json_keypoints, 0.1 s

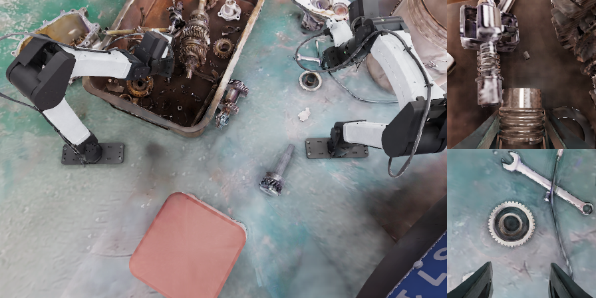R 236 -368 136, 28 10 -96, 34 -94 0, 47. L 327 163 26, 59 -20 -78, -34 -94 -1, 37. Camera -240 -30 894, 27 0 -96, -2 -100 -1
{"right": {"points": [202.8, -379.9, 250.3, 224.7, -336.4, 135.7, 247.2, -399.2, 135.5]}, "left": {"points": [256.5, 187.2, 120.0, 317.3, 136.1, 25.6, 336.4, 189.3, 26.1]}}

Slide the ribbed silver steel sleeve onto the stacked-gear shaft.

{"right": {"points": [202.9, -379.8, 250.2, 224.9, -337.0, 135.5, 247.1, -398.5, 135.4]}, "left": {"points": [241.6, 186.4, 137.6, 306.0, 141.1, 44.1, 320.9, 184.8, 44.6]}}
